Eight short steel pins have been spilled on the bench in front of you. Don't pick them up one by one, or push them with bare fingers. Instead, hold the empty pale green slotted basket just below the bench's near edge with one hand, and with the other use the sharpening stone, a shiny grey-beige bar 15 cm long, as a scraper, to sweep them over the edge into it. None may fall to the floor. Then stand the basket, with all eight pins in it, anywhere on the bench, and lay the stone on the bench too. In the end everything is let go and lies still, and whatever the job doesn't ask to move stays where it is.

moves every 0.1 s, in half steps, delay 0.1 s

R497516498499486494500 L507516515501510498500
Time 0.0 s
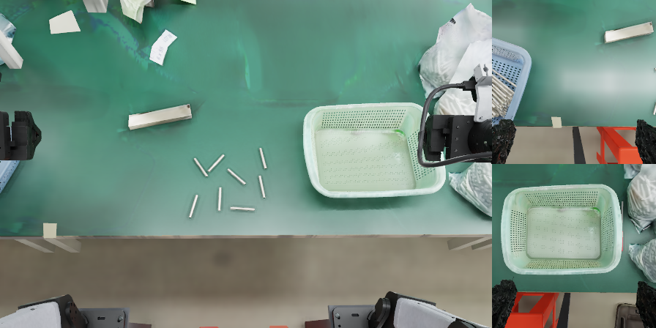C567 R590640324499588547600502498094 L415640322501589545600499499094

R496530495497472486500 L517530529504522498500
R493542493498460482494 L525546544505534496494
R493536493503452478494 L533550557508542496494
R492530494507448476493 L538548565512546494494
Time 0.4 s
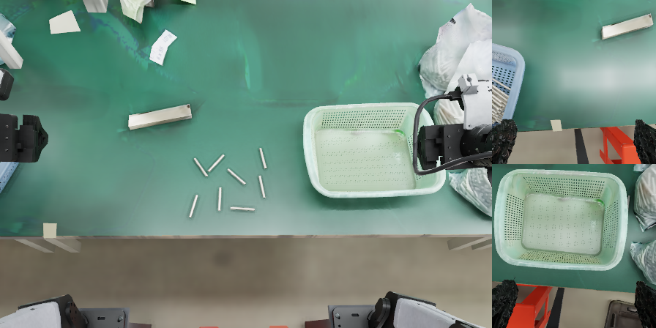C567 R589647323498591542600498509090 L416646324505590544600498492090

R489528498507446476500 L542550570513550495500
R488530499506446477495 L544548569515552493495
R488532499506444477500 L546546571516552494500
R486534500506444477495 L547546569516554491495
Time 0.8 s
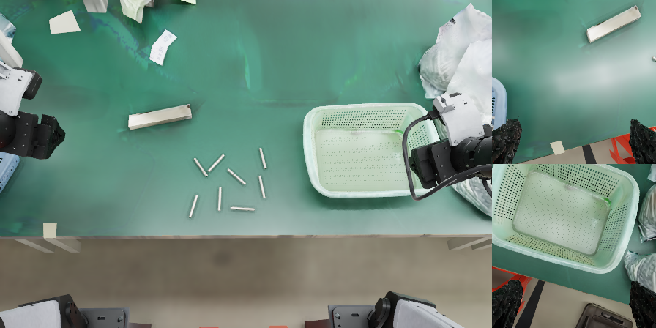C567 R589654321498592540594488531084 L419655333516589543596497472084

R484534499506442477500 L548546567516554491500
R484532499506442477495 L549548566516554491495
R484532499506442477500 L552550562514554490500
R484534499506442477495 L553550561514554490495
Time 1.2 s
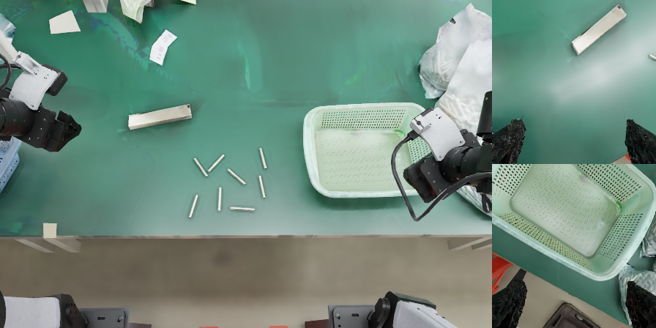C567 R588661320498593537582480554078 L423664342527587541587496451078

R485534497506444477500 L554550559514554490500
R485536497506444477495 L552548558514554490495
R487534498504444476500 L552546558514554490500
R489536498504444476495 L551540560514554490495
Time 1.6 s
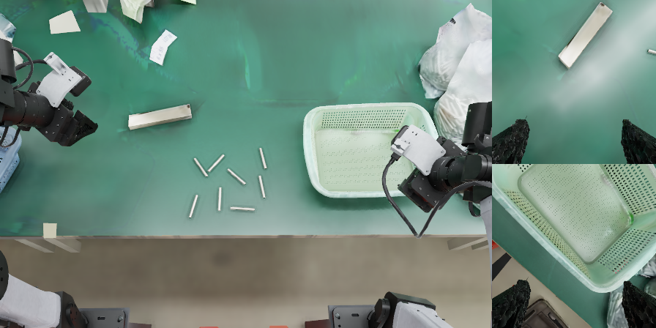C567 R586669319497593535563474573072 L428676350538586535573494432072

R491536496503444475500 L551532564517554490500
R492538494503446475495 L552530562518554488495
R491536496503446475500 L552532558516552487500
R494522498505460482500 L544518538512540489500
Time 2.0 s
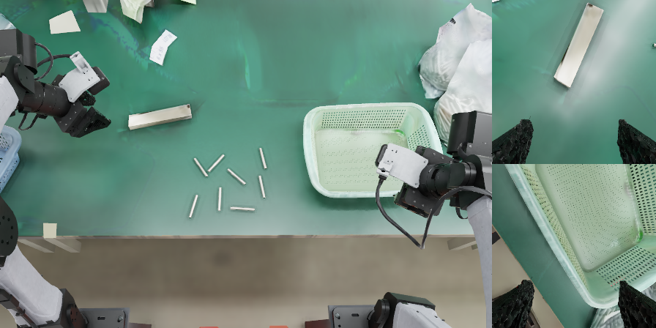C567 R584676318497594533540471587066 L432685359547584527556496417066

R497520498504464483500 L542516531511536488500
R497516498504466483500 L538510526510532490500
R493520495503468485500 L538512529508532488500
R493516495502472487500 L536516518502528489500
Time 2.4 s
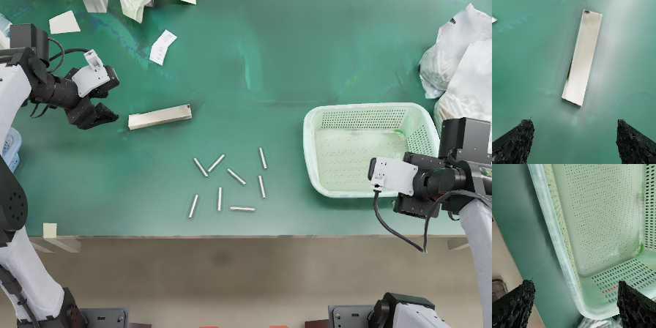C567 R584680317499594533522468592066 L435690366552582525542501409066

R496514495502476489494 L535514509499524487494
R496510495502478489494 L532510500496522488494
R496512495502480489500 L530508499496520488500
R495510494501480491500 L531508497495518489500
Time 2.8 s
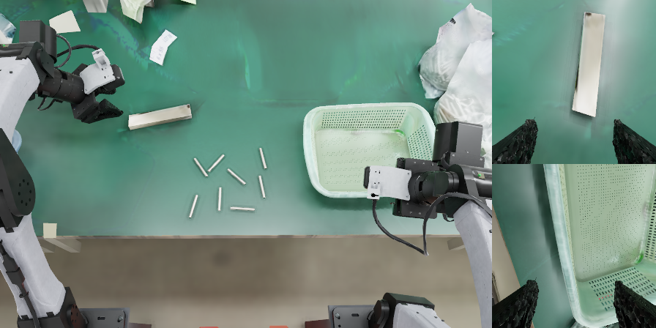C567 R584683317499595532511468594060 L436693370555581523534503406060

R496512495501482491500 L532510496494518488500
R496510495501482491500 L532510496494516488500
R495510494500484493500 L531508494494516488500
R495506494502488494500 L527504489491512489500
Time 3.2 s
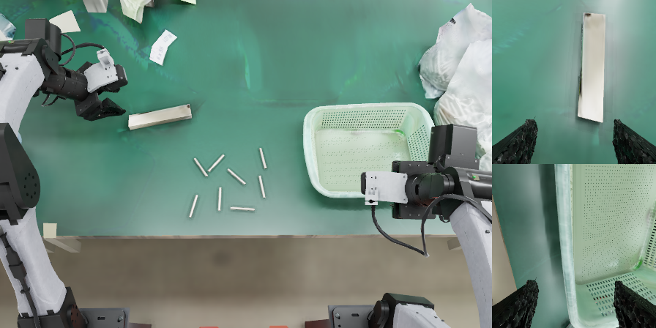C567 R583685317500595532503468595060 L438695372556580520528505404060

R496502495501490496500 L525500488491510489500
R497502493502494497500 L525498485491508489500
R497500493 L523498484491506489500
R497500493 L523500484491506489500
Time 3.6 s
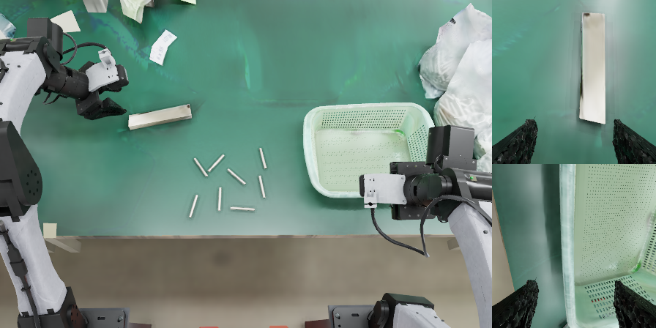C567 R583685317501595533500467595060 L438695372556580519526505404060

R498498496 L525500485491506489500
L521500488492504490500
L514500490495502494500
R499502497 L507498493
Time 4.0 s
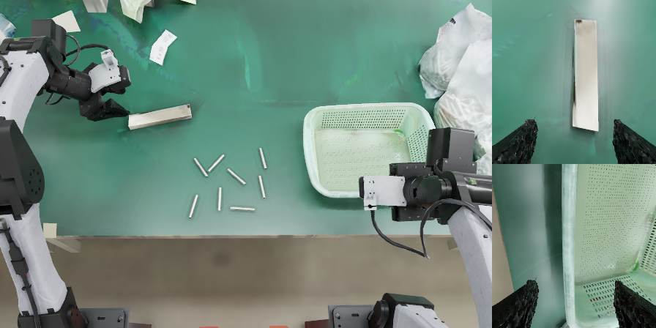C567 R583685316501594534498466594060 L440695371560579516524501403060

hold
hold
hold
hold
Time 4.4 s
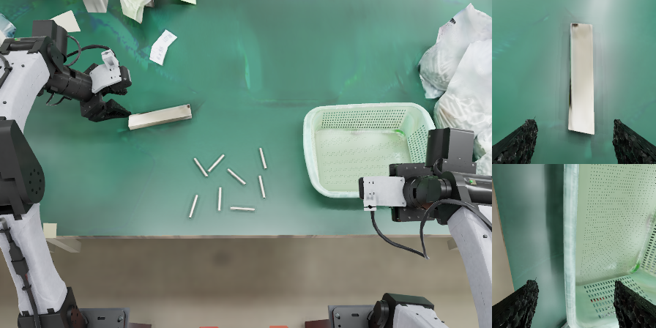C567 R583685316501594533498467594060 L441695371561578515524500403060

R500526507 L520520502
R499552516 L543540505
R499548516 L540540506
R500548524 L541544511
R502542533 L531542519503494502500
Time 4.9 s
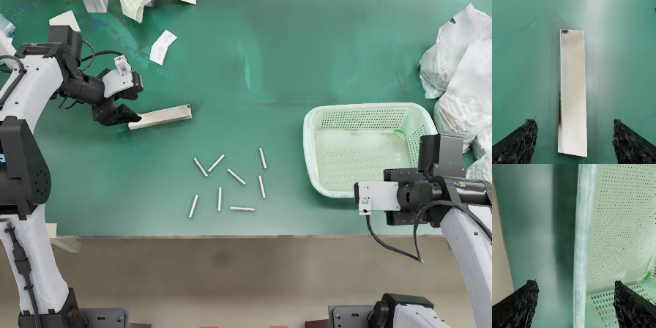C567 R582692316501595532497468595060 L448698369562578512521499402060

R501546530 L526548518502494501500
R501542527 L526550515501494503500
R502532526 L520544514501494503500
R501526523 L515538513502494504500
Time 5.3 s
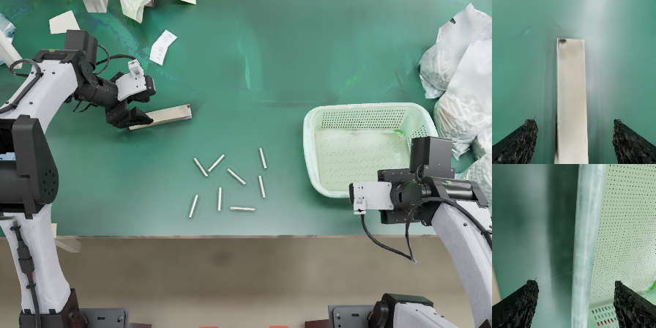C567 R582698318501595532496468595060 L453703370562577512521498402060

R501524520 L510534514502494504500
R501522516 L505532513502494504500
R500522514 L505534511502494504500
R501522513 L506536509501494506500
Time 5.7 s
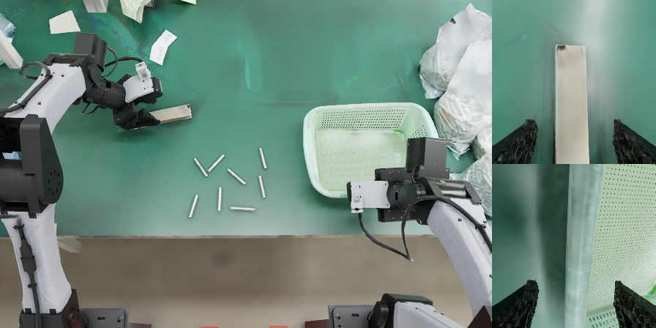C567 R582701320501594534496466594060 L456705371563577513521499402060

R500522510 L506534509501494506500
R500520510499506502500 L505530511501494506500
R502514508499506502500 L499528509501494506500
R501510506498506503500 L492526509501494506500
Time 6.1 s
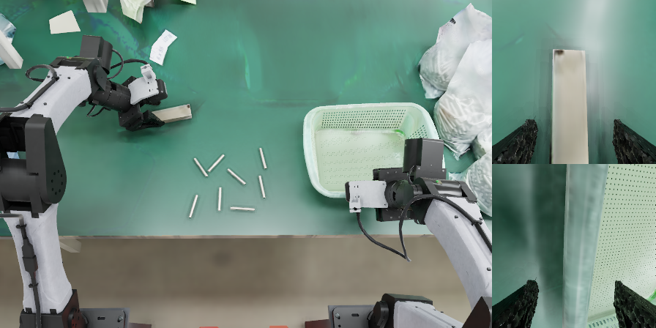C567 R582703321501594534496466594060 L458707371563577513521499402060

R502510504496504502500 L490526508501494506500
R502510504496506502500 L490524508500494507500
R502510504496506502500 L489524505500494507500
R502504504 L489520505500496507500
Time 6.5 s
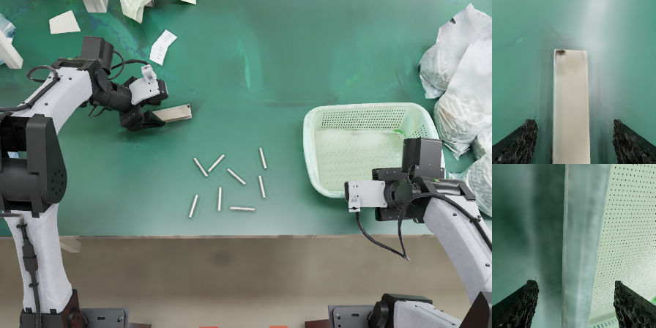C567 R582704321501594533496467594060 L458708372563577514522499403060

R502498504 L492514504
R502496504 L494506505
R502496504 L496500502
R502496504 L499498502
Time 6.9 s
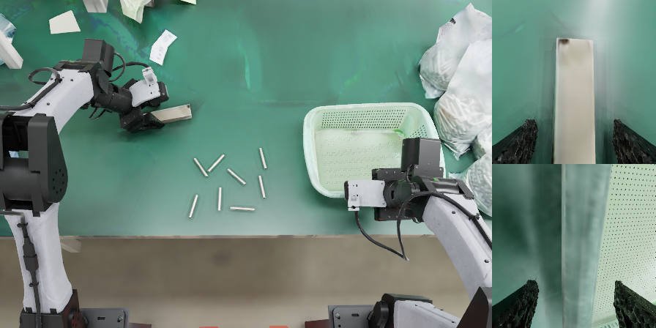C567 R582705321501595532498468595060 L457710372560578514524499403060

R501496506
R499496504
R499496504
R501494506
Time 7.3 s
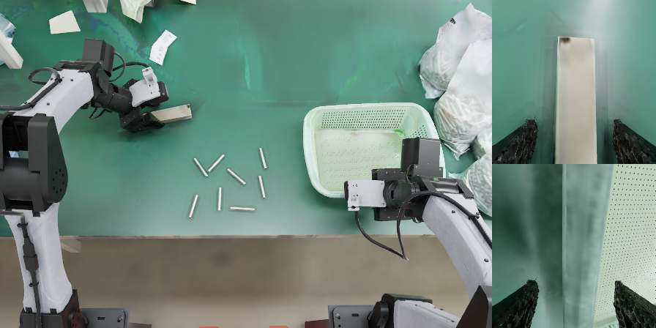C567 R582705321501595532498468595060 L457710372560579514524500403060

R501494506
R501494506 L500496500
R501496503 L500494500
L500494500
L500494500
R500500500500498500460 L501494503501500498460
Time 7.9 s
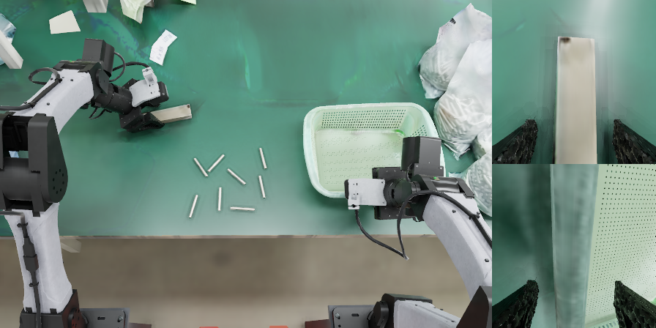C567 R582705322501595533498467595060 L457710372560579514524500403060

R500500500500498500460 L501494503501500498460
R498500499500498500460 L501494503501500498460
R498500499500498500479 L501494503501500498469
R498502499500500500489 L501494503501500498469
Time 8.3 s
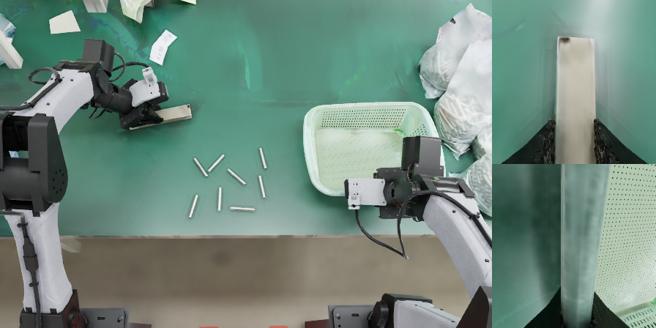C567 R582704323501594533498467594011 L457710372560579514524499403031

R498508492497500501490 L501494503501500498469
R500508490496500499490 L501494503
R500484486 L501478503
R499460487 L502462501
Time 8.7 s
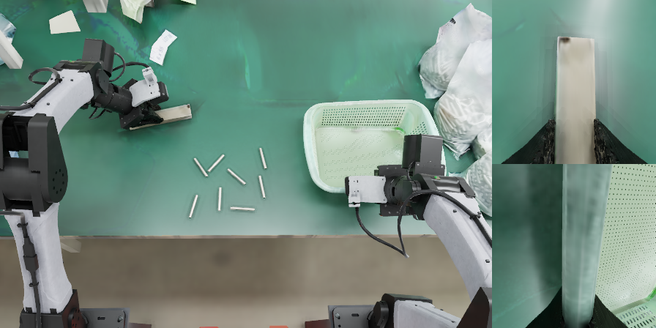C567 R582703324501594535498465594010 L457710372560579514524499403031

R479440478 L502448501
R460426470 L503438499503504499490
R448426469 L504436498
R439442468504504501491 L503440495504506498490
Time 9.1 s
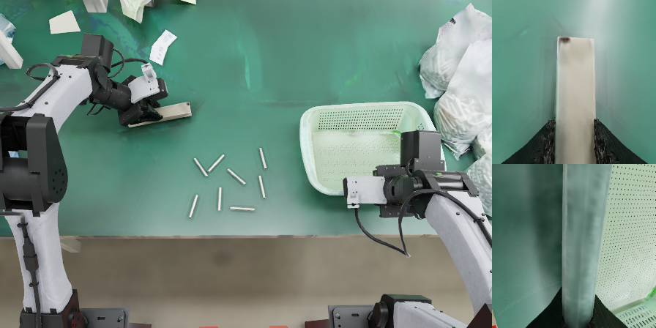C567 R578698320501595531496469595010 L457707372560579513524498403031

R435464465504508501491 L503448492504508498490
R428478460503510502491 L506452492504510498490
R448484469503512502491 L506456495507508497490
R452490467504516501491 L506460495507510497490
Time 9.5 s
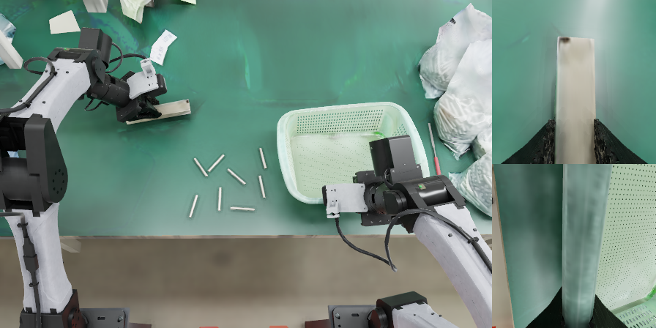C567 R566693315499595531492469595010 L457704372560579512522497403031

R449494465503516499491 L507464490505510496490
R436494458504514501491 L508462491505510496490
R455496467504514501491 L509464494505510496490
R458494469504516501491 L509466494505510496490
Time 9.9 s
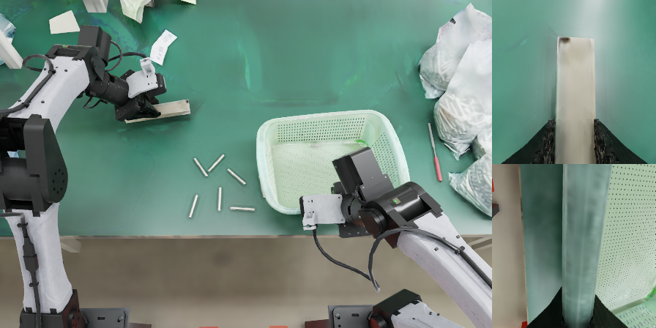C567 R555692309499595531492469595010 L457702371560580510520498402031

R454494468506518499491 L510468492505512496490
R438494462506514499491 L511472491503512495490
R452494474504514501491 L511476491503512495490
R452490481507518500491 L512480489503512495490
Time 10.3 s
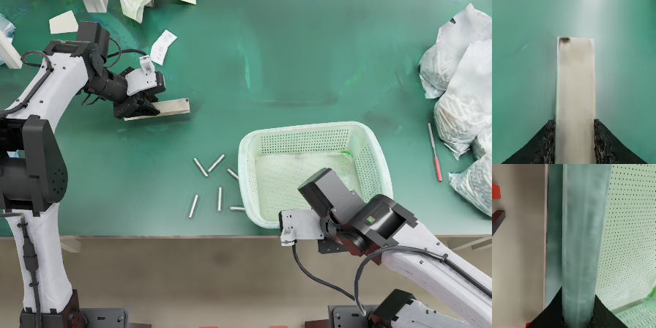C567 R545694302500595530492470595010 L457700371560580510517499401031

R443482485509518501491 L514482487502512494490
R425480478511514502491 L516484487502514494490
R441480486509514504491 L517482490502512494490
R446480487509516504491 L520484489500512493490
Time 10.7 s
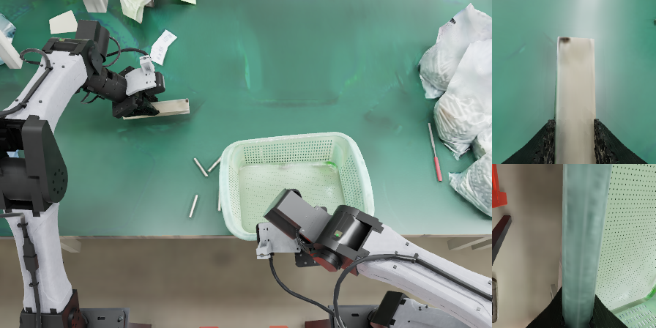C567 R535694297501595530493470595010 L457699371560580509514500401031

R441482484511516502491 L522490486497512493490
R427482476509512501491 L526490484497514493490
R442484482509510501491 L526492484497512493490
R446484483508514503491 L527490485498512492490
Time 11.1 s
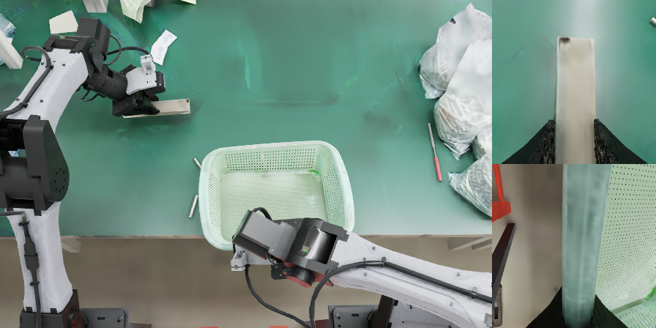C567 R524694291501595530495470595010 L458698370560580507511501401031

R445484477509514501491 L529490486498512492490
R432484468509510501491 L531488487498512492490
R445484477509508501491 L528488488498510492490
R457486470509510501491 L535488485498510492490
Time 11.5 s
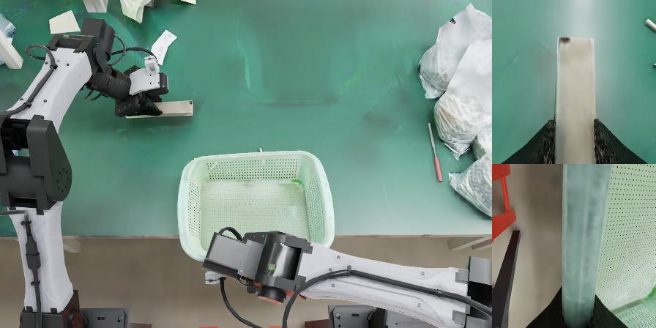C567 R513694286501595530496470595010 L459698370560580505508501400031

R461486461510512500491 L539488486498510492490
R453488445508510498491 L545488485498510492490
R464488458508508498491 L540488488498510492490
R479488456508510498491 L548488490498508492490
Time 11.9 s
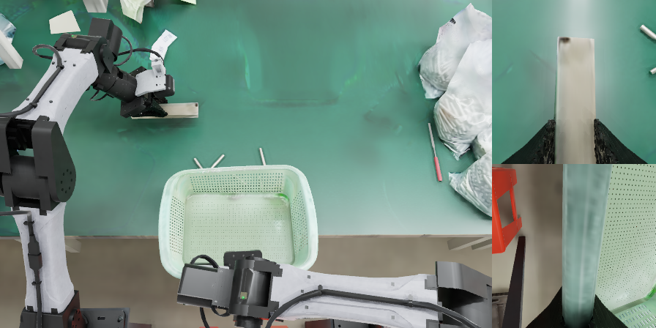C567 R505694277500595531497470595010 L463698369560580503505501400031

R489488449508510498491 L557490491498506492490
R488490433509508497491 L568490489497506493490
R490490447509508497491 L561490493498504492490
R498492447509510497491 L563492500500502493490
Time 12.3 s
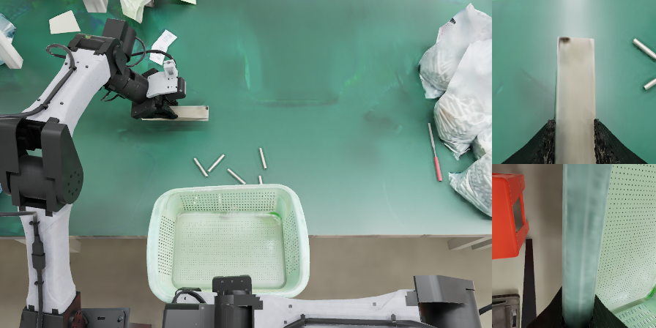C567 R501694266500595530498470595010 L470698367560580500501500400031

R503492446509510497491 L564492505500500493490
R505492433509510497491 L573492507502500494490
R504492445508506498491 L564492505502500494490
R505514457508508498491 L567492505502500494490
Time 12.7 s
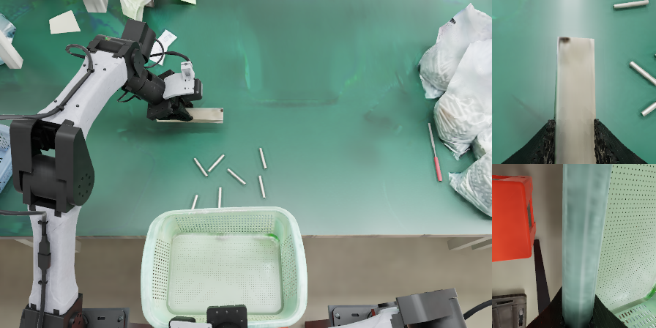C567 R499695254500595531498469595010 L478698366560580498500498400031

R507536466509508497491 L569492509502498494490
R506554460509508497491 L574494512503496495490
R503574471508506498491 L581494510503498495490
R504586488507506500491 L580496507
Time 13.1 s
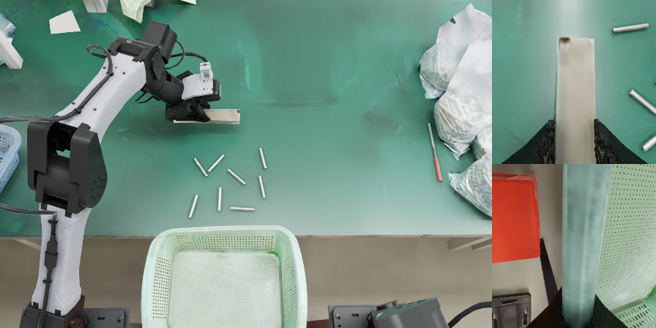C567 R499701247502595532499468595010 L488698366561579498499497400031

R504594505506506502491 L578494510505498496490
R500572507505504503491 L557496513506496499490
R495572507504504505491 L551498514506496499490
R491576506504504505491 L551500514506496499490
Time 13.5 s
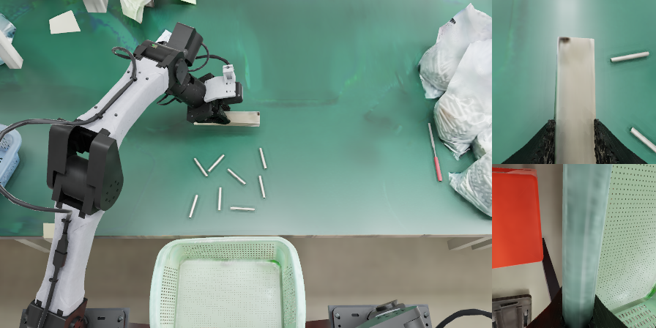C567 R500713245504594533499467594010 L499699365561579497499497400031

R497590508505502503491 L556502514507496497490
R503576507 L548502511507498497490
R503574514 L542510510507498497490
R496572519504502505491 L535516512507498497490
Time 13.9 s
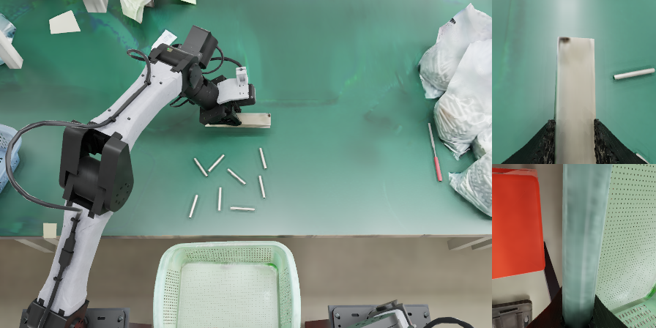C567 R500725245504594533499467594010 L505700365561579497499496400031

R499568523 L529518515507496497490
R503548541 L523524513507498497490
R501524554 L519524511507498497490
R501508559 L514528507507500497490
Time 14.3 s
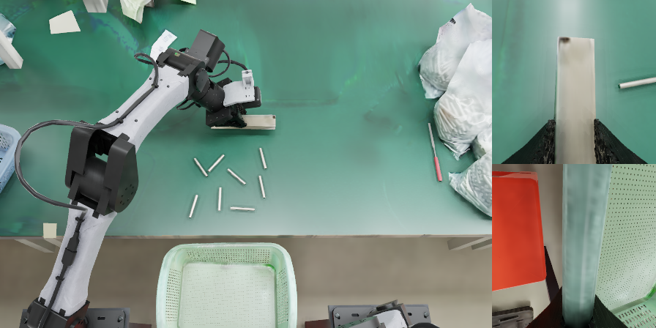C567 R500734248503594533501467595010 L508703365561579498500497400031

R504504554 L512532504
R507500536506496499491 L511524502
R506496531506496499491 L512518504
R504494529506496499491 L512516504
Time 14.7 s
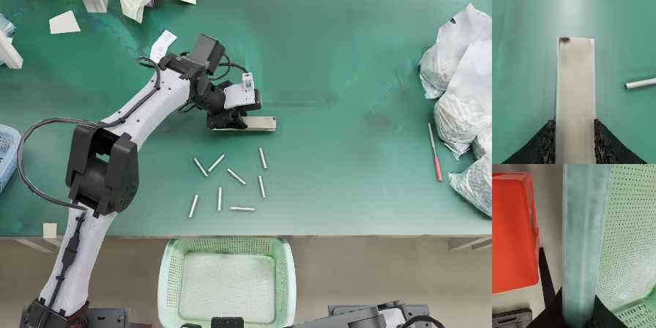C567 R499736253503595532503468595010 L508706366561579499501498400031

R506494533506498499491 L511518502
R508494535507498500491 L510518500
R506494533507498500491 L508520498
R506492533506498502491 L508520498
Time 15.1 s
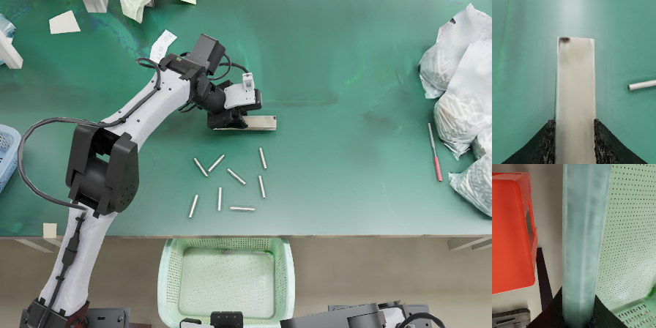C567 R499736256504595532502468595010 L509706366562579499501499400031

R504490529506498502491 L510518500
R505490525506498502491 L510516500
R503488517506498502491 L510514500
R500486514506498502491 L508514498
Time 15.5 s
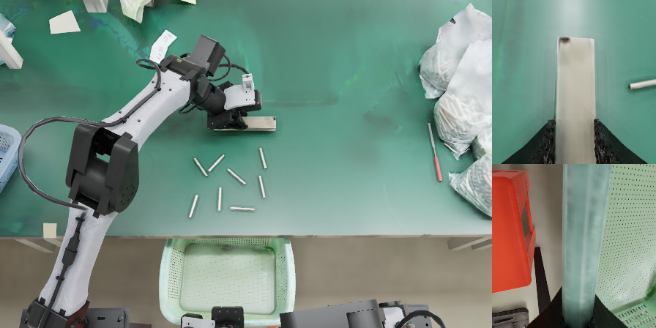C567 R500737258504595532502468595010 L509707366562579499501499400031

R503486514506498502491 L508514498
R503486514506498502491 L508514498
R503486514506498502491 L507510500
R499488512506500502491 L506504502
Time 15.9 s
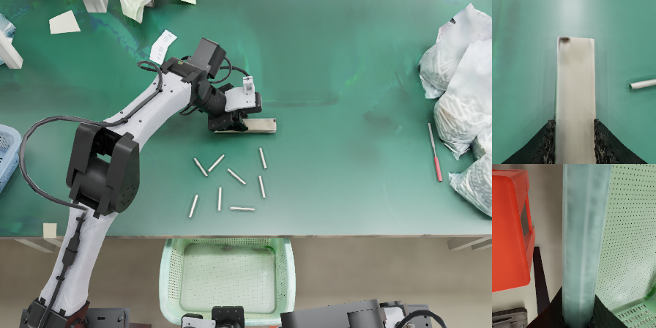C567 R500736259504595532501468595010 L509708365562579499500499400031

R499490509 L502500504
R499496504
hold
hold
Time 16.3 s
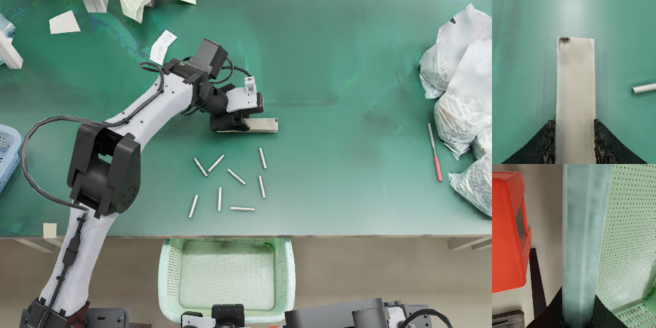C567 R500735260503594534501466594010 L510708366562578500500500400031

hold
hold
L498512489
L498522479
L499516456
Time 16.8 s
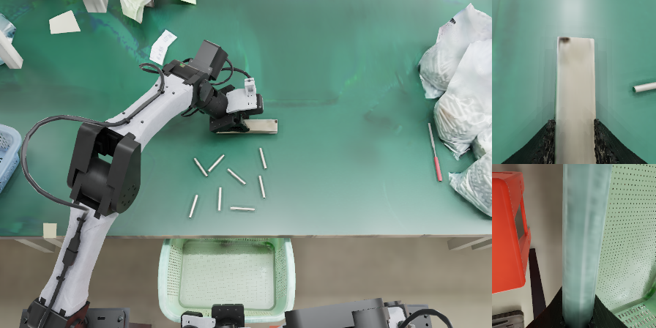C567 R500735260503594535501465594010 L510710365562578500500500400031

L501508432
L502508409495500504490
L503508390488500506490
L503508383487502508490
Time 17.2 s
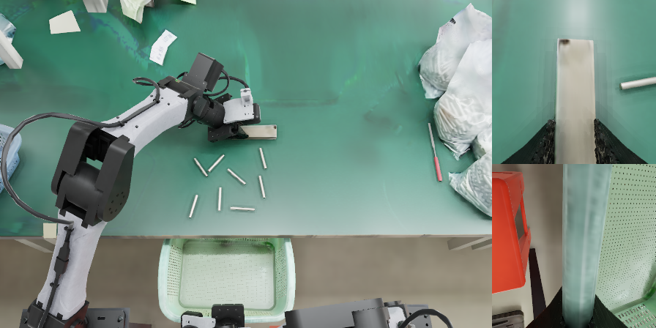C567 R500735260503594535501465594010 L509710360565576505502506400031

L503508383487502508490
L503508383489502509490
L501506382489502509490
L500506384490502508490
